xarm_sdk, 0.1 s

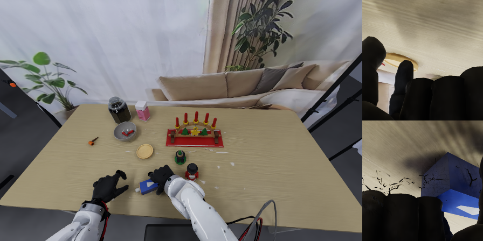R 318 96 14, -17 46 -87, -94 -35 0, 59, tips -7 -108 212, 7 -180 204, -4 -128 129, 4 -129 100, 23 -132 101. L 308 248 50, 35 -68 -64, 90 45 2, 26, tips -14 143 194, -3 169 186, -21 138 96, -6 135 87, 11 128 81. Camera 90 -17 708, 67 1 -74, 1 -100 -1
right.set_servo_cartesian([317.6, 96.4, 13.7, 179.9, 29.7, -69.9])
right.set_gripper_position(516)
right.move_thumb(-7.3, -107.9, 211.5)
right.move_index(7.5, -180.2, 204.2)
right.move_middle(-4.1, -128.1, 128.6)
right.move_ring(4.4, -128.7, 100.2)
right.move_little(23.4, -131.6, 101.1)
left.set_servo_cartesian([308.0, 248.1, 49.6, 178.2, 49.9, 115.1])
left.set_gripper_position(232)
left.move_thumb(-13.9, 143.1, 194.2)
left.move_index(-3.0, 169.3, 186.1)
left.move_middle(-20.6, 138.4, 96.0)
left.move_ring(-5.9, 134.9, 86.8)
left.move_little(10.5, 127.7, 80.8)

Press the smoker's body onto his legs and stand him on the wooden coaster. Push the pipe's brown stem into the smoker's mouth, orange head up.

right.set_servo_cartesian([319.6, 98.5, 26.4, 180.6, 30.1, -69.5])
right.set_gripper_position(547)
right.move_thumb(-6.9, -108.3, 211.5)
right.move_index(7.7, -179.7, 204.1)
left.set_servo_cartesian([322.9, 269.2, 49.1, 178.3, 49.9, 117.5])
left.set_gripper_position(264)
left.move_thumb(-13.7, 143.3, 194.1)
left.move_index(-2.9, 169.0, 186.0)
left.move_little(10.4, 127.8, 80.7)
